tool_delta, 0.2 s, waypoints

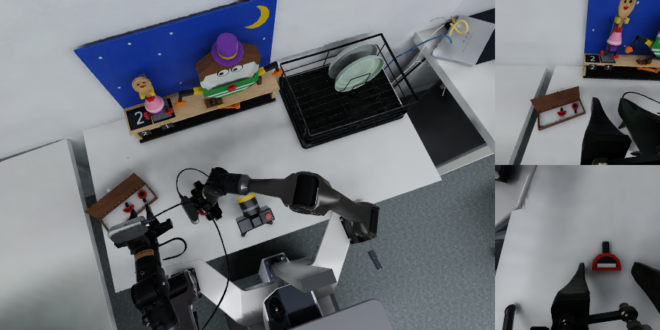R -155 1056 153, -28 94 -19, -56 0 83, 68. L -283 815 108, -32 45 83, 93 1 35, 32. Camera 1080, 0 96 28, 100 0 0

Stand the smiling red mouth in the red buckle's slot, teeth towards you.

R500500507500500501501 L500500500500500500501
